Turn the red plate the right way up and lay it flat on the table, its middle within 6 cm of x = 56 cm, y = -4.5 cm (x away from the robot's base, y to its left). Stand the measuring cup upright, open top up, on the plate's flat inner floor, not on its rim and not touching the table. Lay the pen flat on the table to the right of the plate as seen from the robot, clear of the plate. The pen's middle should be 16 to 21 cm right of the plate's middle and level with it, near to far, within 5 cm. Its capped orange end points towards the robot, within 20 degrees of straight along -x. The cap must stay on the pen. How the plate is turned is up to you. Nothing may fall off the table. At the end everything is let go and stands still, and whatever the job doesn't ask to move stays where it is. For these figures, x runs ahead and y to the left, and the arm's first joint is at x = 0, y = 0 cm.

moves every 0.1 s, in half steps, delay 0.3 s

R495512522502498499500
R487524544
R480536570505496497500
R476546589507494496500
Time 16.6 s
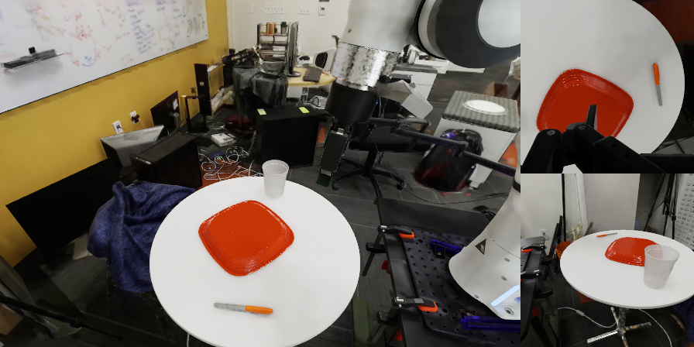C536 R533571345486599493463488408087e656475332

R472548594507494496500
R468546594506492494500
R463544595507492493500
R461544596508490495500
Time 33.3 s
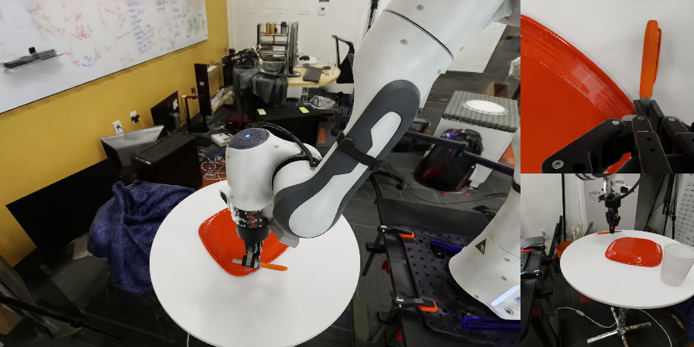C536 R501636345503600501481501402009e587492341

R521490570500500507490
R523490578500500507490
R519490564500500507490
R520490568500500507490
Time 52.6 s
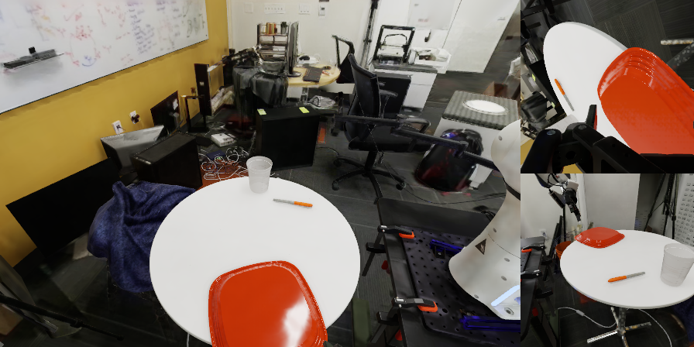C536 R525627287511560579449572453087e593509287

R460576478542464473500
R460574485541464471500
R461572494541464471500
R459570503541464471500
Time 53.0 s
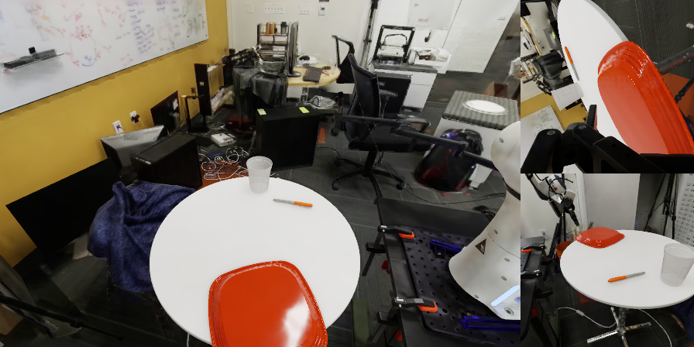C536 R524633283502542591465586462087e592524276

R460562511542466473500
R461558518544466472500
R465550523542468473500
R468544525539470472500
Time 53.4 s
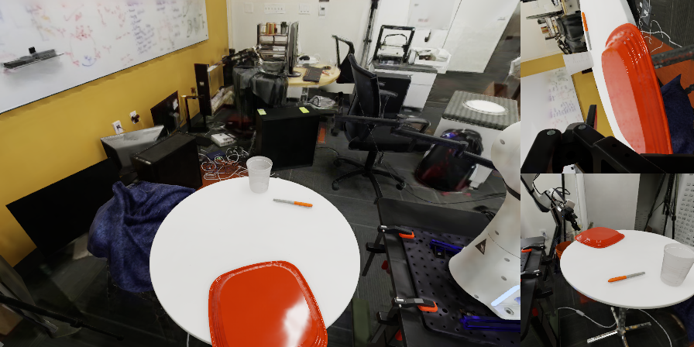C536 R520640283488520597483596478087e593541270

R470536535531478478500
R472532542520486483500
R477528538512490485500
R481526538507494488500
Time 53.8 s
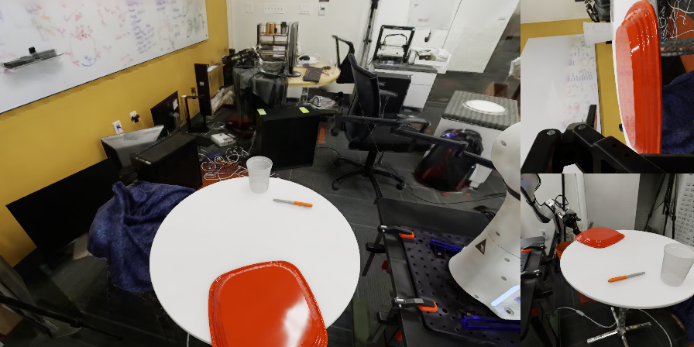C536 R517642286477505597493600494087e594549268

R482530535502494489500
R484534534500494488500
R485536533497494488500
R486540530495494489500
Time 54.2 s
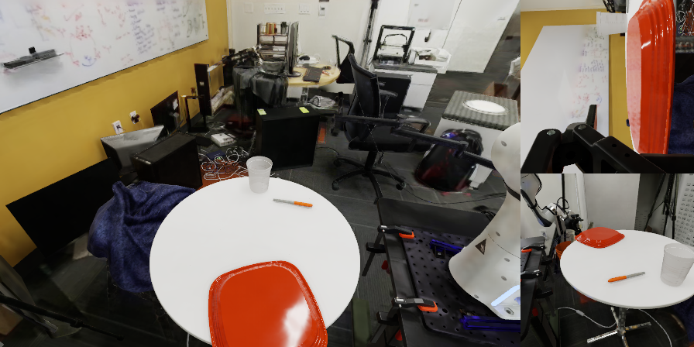C536 R515642291475497597495600501087e594552268

R487538525494494487500
R487538525494496487500
R487538527492496488500
R487538527492496488500
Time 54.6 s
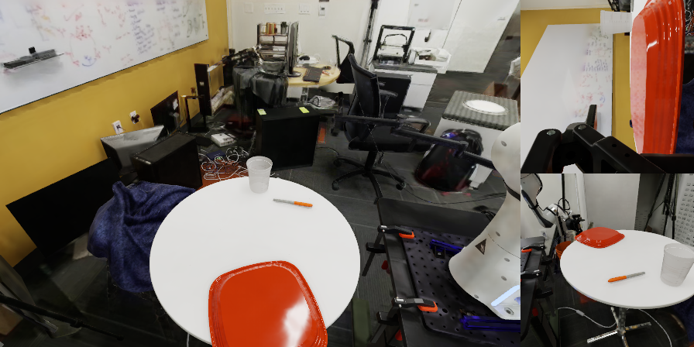C536 R514641295474495596495600504087e594551268

R489536524492496488500
R492536517492496488500
R493536512492494488500
R492538510492494488500
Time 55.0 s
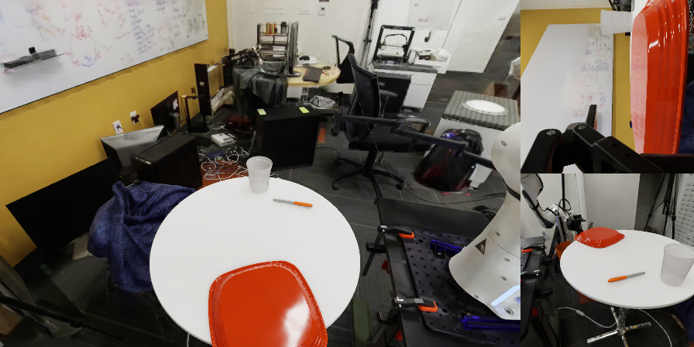C536 R513641297475495597495600504087e593551268

R492538510494494490500
R495538510494496490500
R495538510494496490500
R495538510494496490500
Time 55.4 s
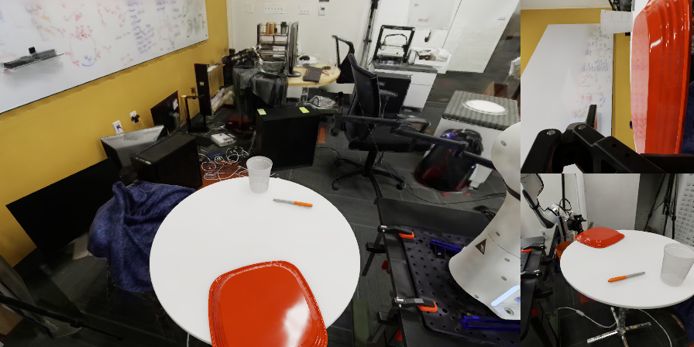C536 R513641297474495597495600504087e593551268

R495538510494496490500
R495538510494496490500
R494532509494496490500
R497524507496498493500
R499514503497498495500
R499508498
R501506497
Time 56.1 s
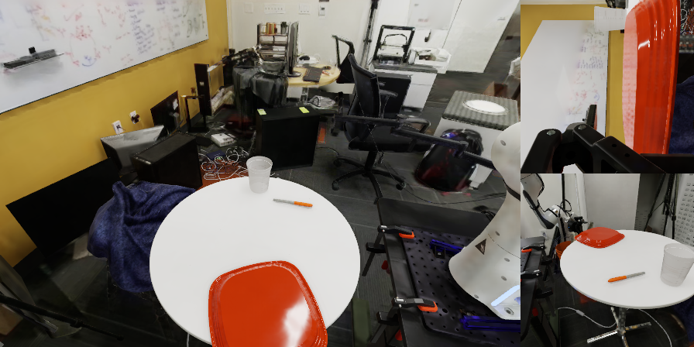C536 R512645298473498596498600502087e592551269

R501504497
hold
hold
R500502500499500498460
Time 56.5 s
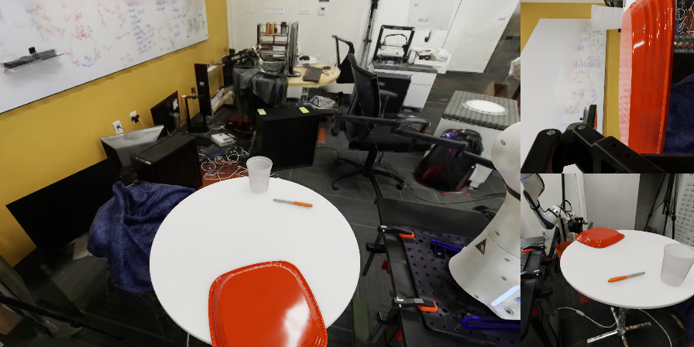C536 R512646299472499596499600501087e592551269

R500502500499502498460
R498500501499502498460
R498500501499502498460
R500500500499502498460
R500502500499502498460
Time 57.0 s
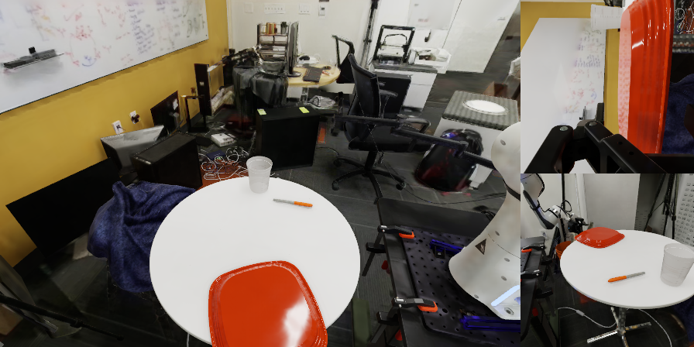C536 R512646298472499596499600501064e592551269

R500502500499502498460
R500502500499502498465
R500488500499502498474
R500476500499502498475
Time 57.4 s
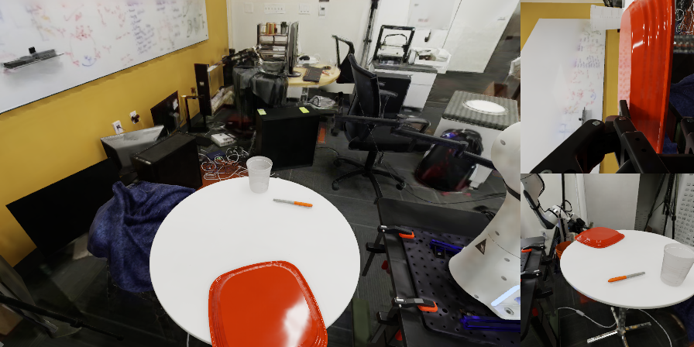C536 R512646299472499596499600501030e592551269

R500446504500500500475
R501420509
R498390520
R498370530499502498476
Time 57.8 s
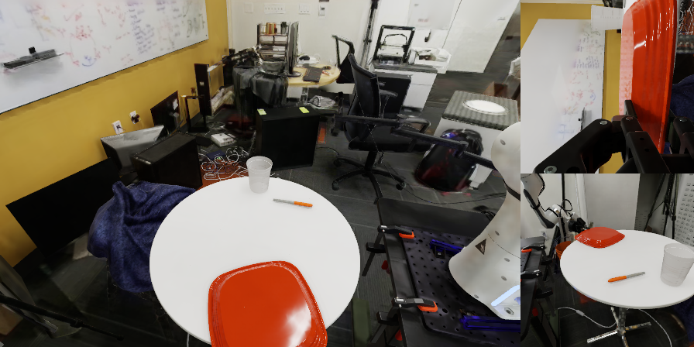C536 R511644299473499596500600500024e592547270

R496362545499502498478
R498364556499500498481
R495374567499496498483
R495386574498494497486
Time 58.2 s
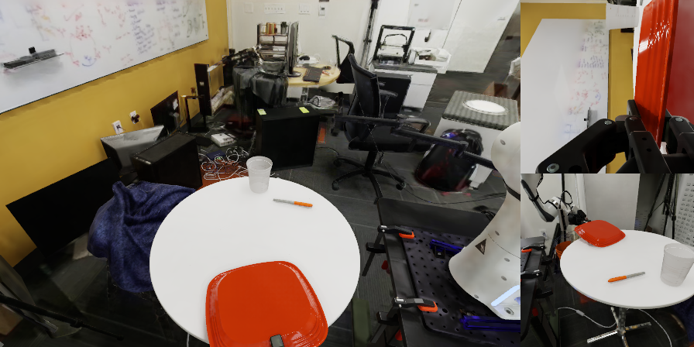C536 R510630301473499596499600501018e592537271

R494408573495492496490
R494422568495492496493
R499446546496494498493
R501468528496496498493
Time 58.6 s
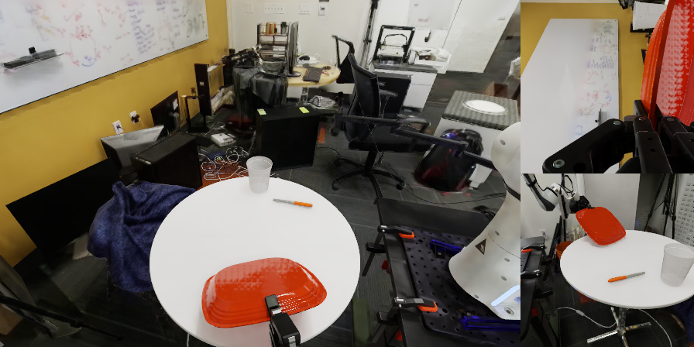C536 R507610310472497596498600503007e595521277

R502484511
R498492501
R496492498
R495492496
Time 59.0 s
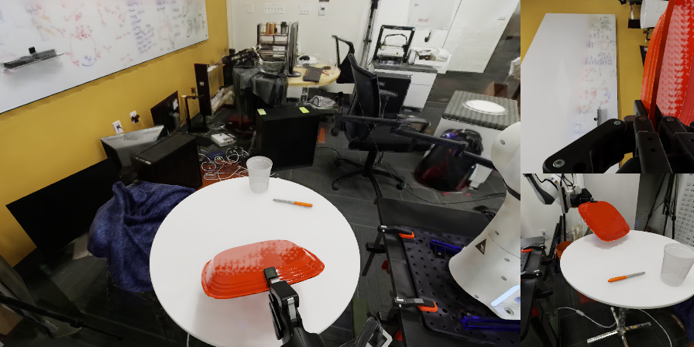C536 R507603317470500595500600500007e597511282

R495492496
R495492496
R495490496
R495490496
R495492496
R496494498
R496494498
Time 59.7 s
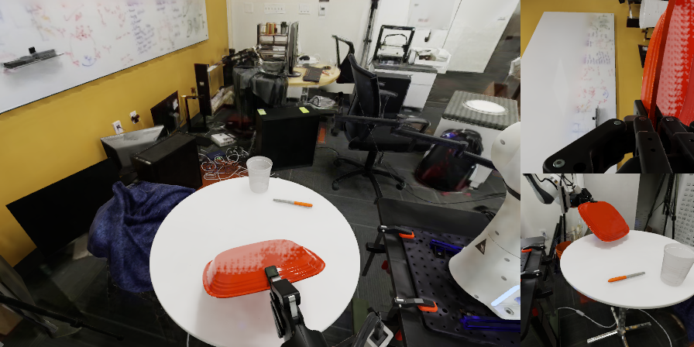C536 R507603318469500595501600500007e597510282

R496494498
R496494498515500457493
R496494498529500412493
R499494498540500377493
R500496500547500361493
R501494502548502360493
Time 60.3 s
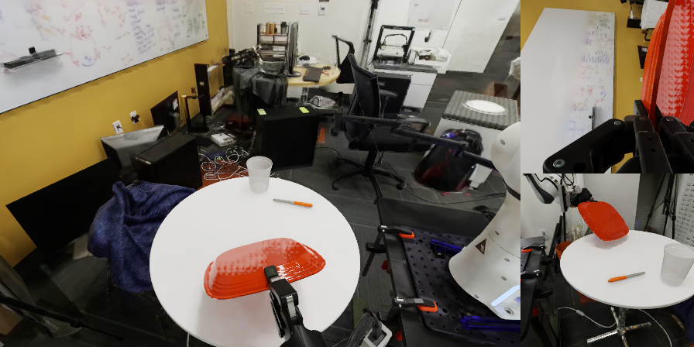C536 R507603318469500595511599504007e597510282

R503490505538502395493
R505488504539504394493
R505488504542504383493
R507488503547502366493
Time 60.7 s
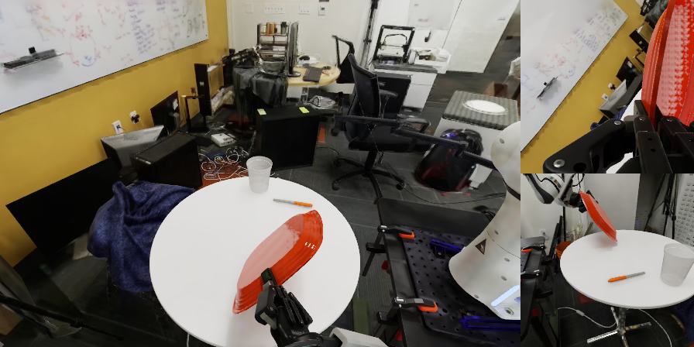C536 R506603317467501594569569523007e596509284

R505488504549502362493
R505488504537504398493
R506488506538504395493
R506488506542504383493
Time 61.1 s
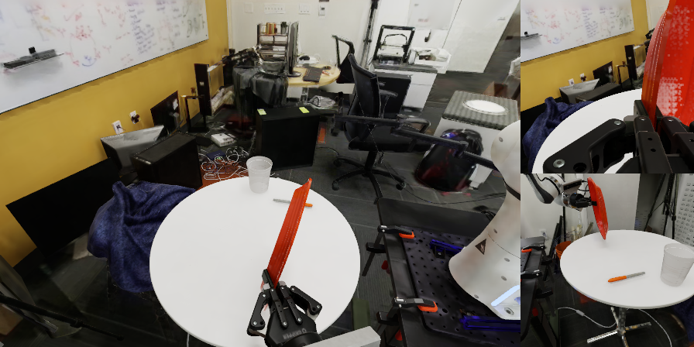C536 R506603317467501594594501533007e594509286

R505490504548502370493
R505490504536502401493
R510494512519500433493
R513500520505498456493
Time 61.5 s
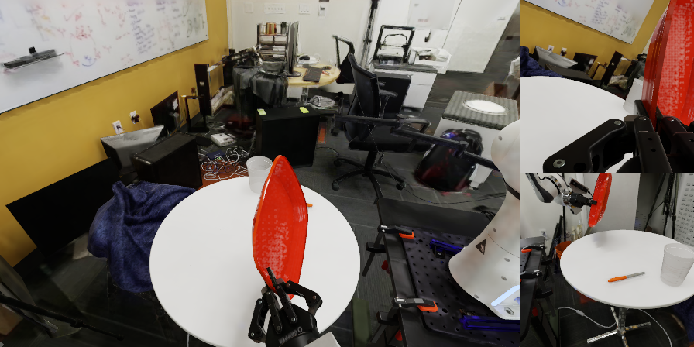C536 R506603317467502595582450529007e593508288

R518508531493494459493
R520516539482490457493
R524520549475488454493
R527520554472488452493
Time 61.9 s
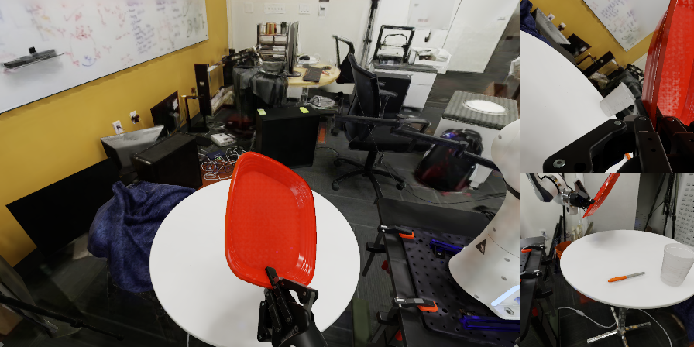C536 R507604318467505594555420524007e592505292

R532522558470488450493
R536524560472486452493
R539532565472486452493
R544538572474484452493
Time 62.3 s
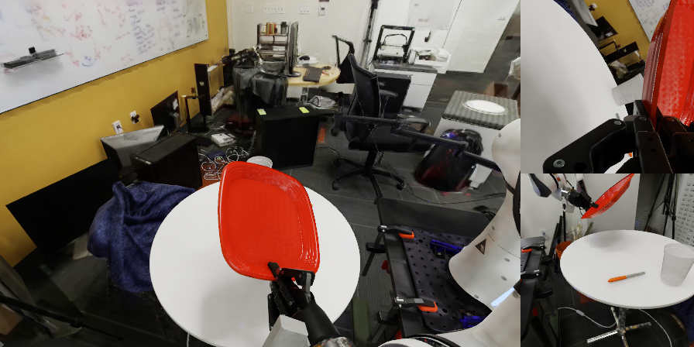C536 R509608325465525590533413537007e595496300

R536528556480488465493
R534534557483490470493
R531542556483490470493
R529548557483490470493
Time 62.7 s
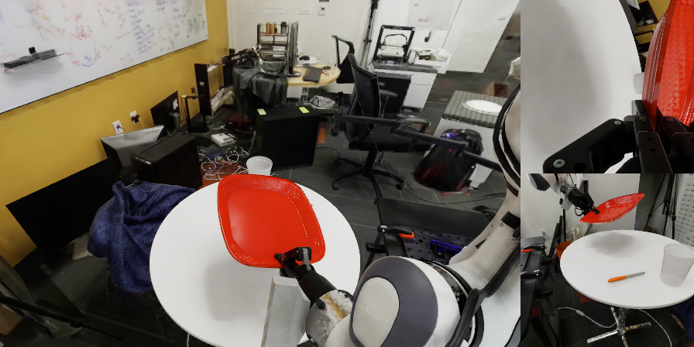C536 R513613333466543584511413549007e598489310

R527558561482492469493
R523564559482492469493
R519564552483492470493
R510562538487494475493
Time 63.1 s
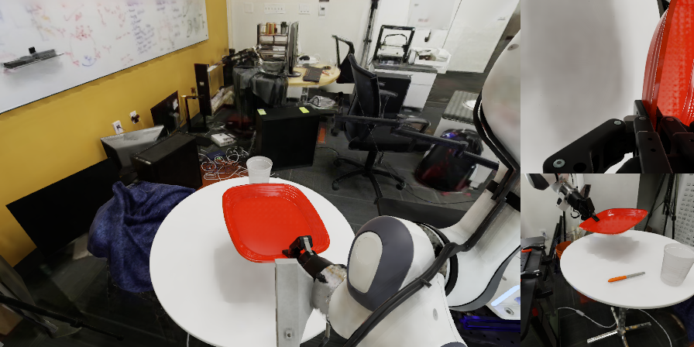C536 R519622342469556577493418557007e600486317

R503558527489494479493
R496554517492496484493
R491552513497498488493
R489546512500500493493
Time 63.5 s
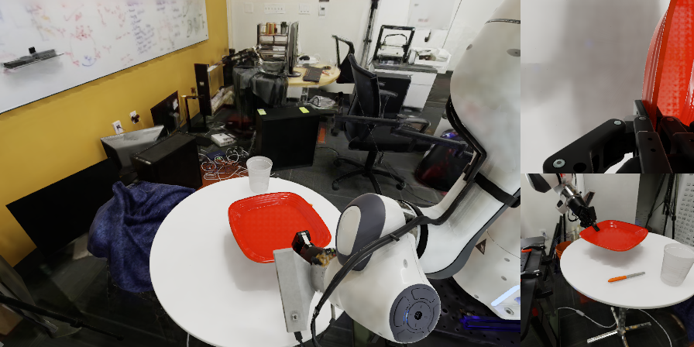C536 R522629347474566571481425563007e598486321

R483542511
R479538511
R477532512
R477532512
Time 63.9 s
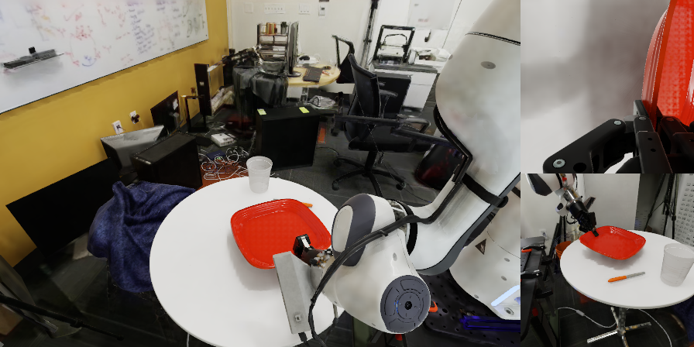C536 R524635347477569568475428565007e595487322

R477532512
R477532512
R479528511499506503493
R479522511500506504493
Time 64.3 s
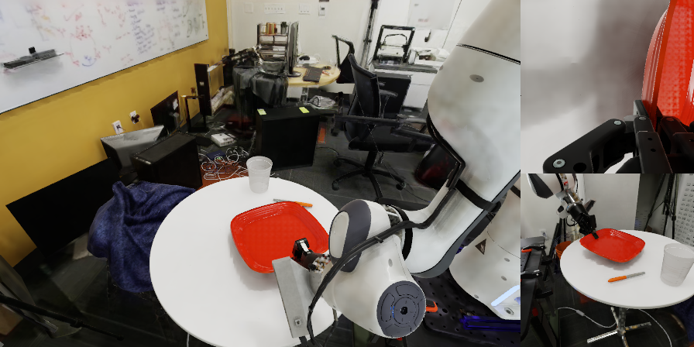C536 R524638347477569568473428564007e593489321

R479518511500506504493
R479516511500504504493
R479516511
R481516512
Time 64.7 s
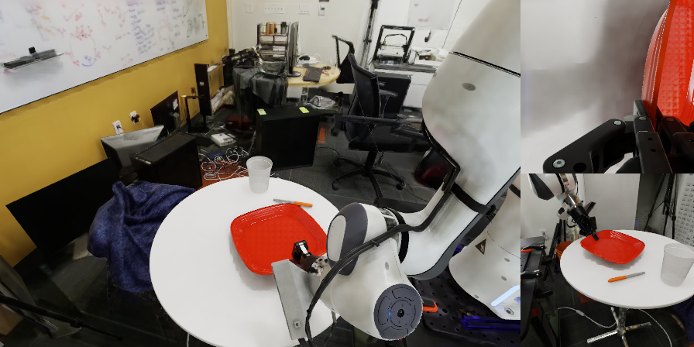C536 R524639347477570568473428564007e592490320

R481516512499506503493
R481516512501506502493
R483514514501506502493
R483514514501506502493
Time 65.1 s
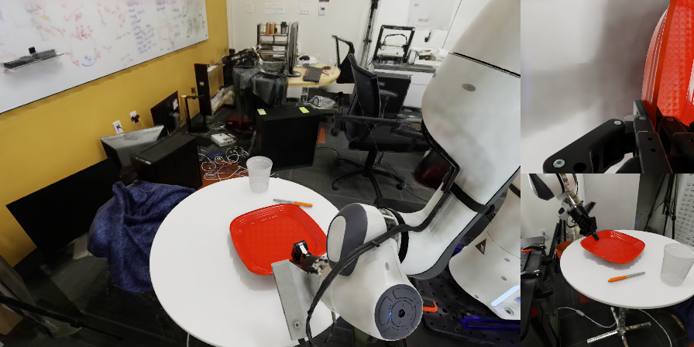C536 R524639347477570568473428564007e591490320

R483514514501506502493
R481514512501506502493
R481514512501506502493
R485514510
R489514509
R491512508
R490510506
R490510506
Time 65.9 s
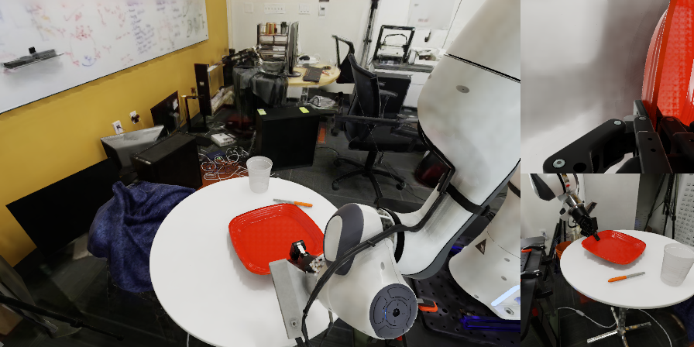C536 R523640348477569568473428564007e591491320

R490508506
R490510506
R490510506
R490510506
R491510508
R491510508
R493508507
R493508504
R493506504
R495506503
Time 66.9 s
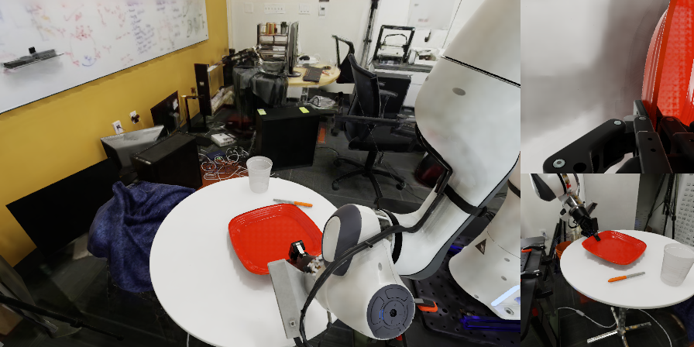C536 R522640348477569568474428564007e590491320

R495506503
R496506505
R496506505
R496506505
R496506505
R496506505
R495506503
R497504502
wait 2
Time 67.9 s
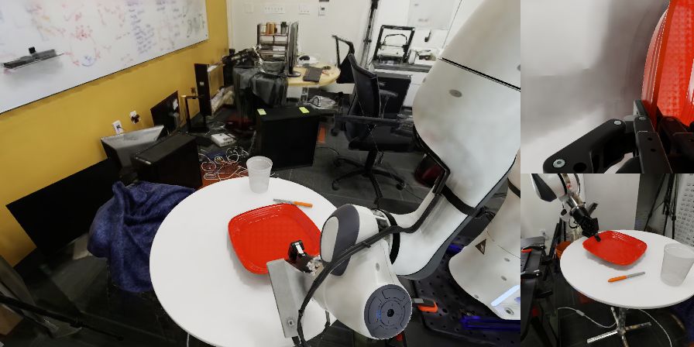C536 R522641349477569569474428564007e590492320

hold
hold
R503498498500502500540
R502498496500500500540
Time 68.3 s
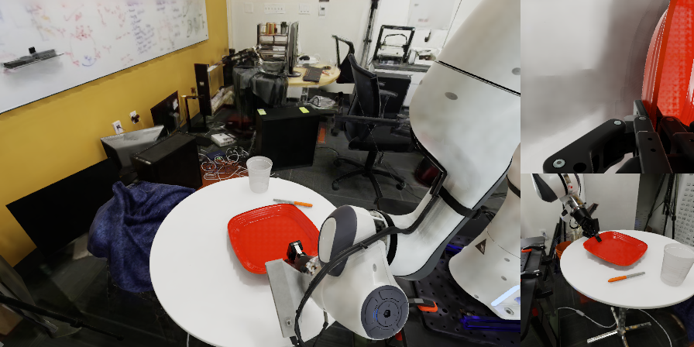C536 R521641349477569569475428564007e589492320

R506484484500500500540
R511470469500500500540
R516450452500500500540
R521430439501500502540
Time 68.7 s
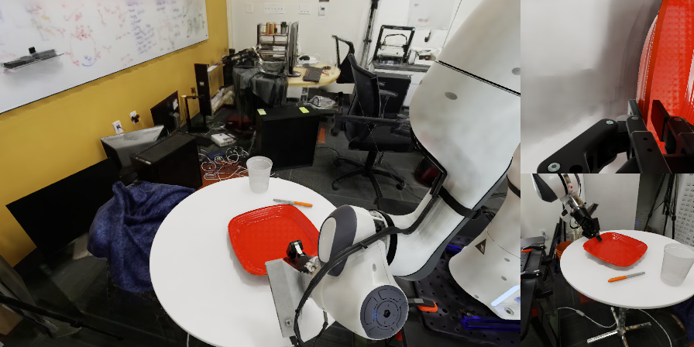C536 R522641349478569569475428565026e589492320

R520404447499512503540
R521388458498524504532
R510378494494534506523
R497374521493540507514
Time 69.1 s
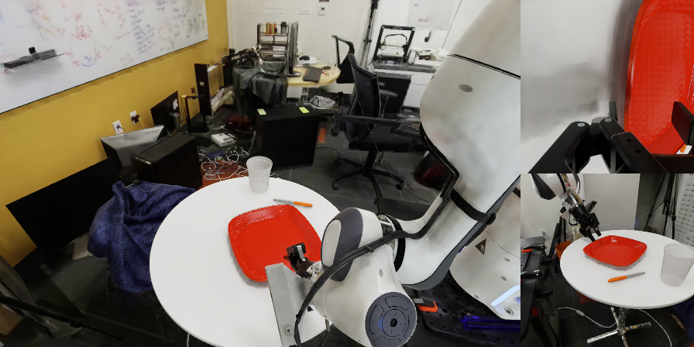C536 R522638342479571567478429567059e592490320

R482382557489544509505
R472390579488546510500
R471410592488542508500
R474428593490536506500
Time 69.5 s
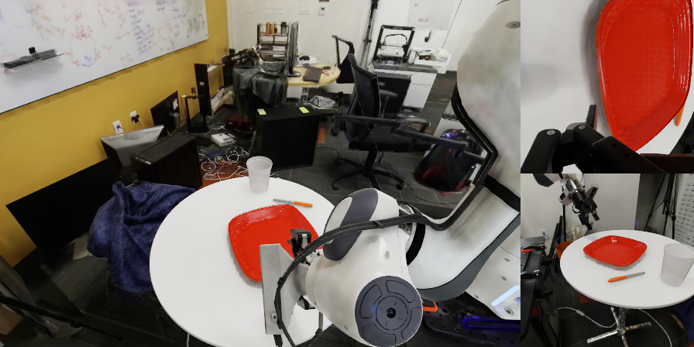C536 R520622341489574567498433574087e600484323

R479440582490532504500
R481452578492530503500
R480456577490530504500
R480458579490530504500
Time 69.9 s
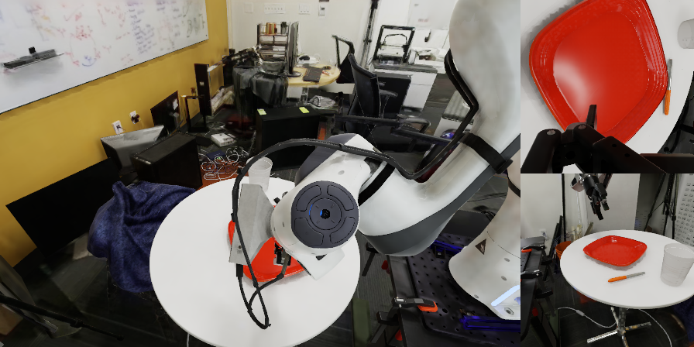C536 R514612353497578563517439577087e604482329

R488468555496520500500
R486474556494520499500
R486480559493522500500
R480480572491528501500
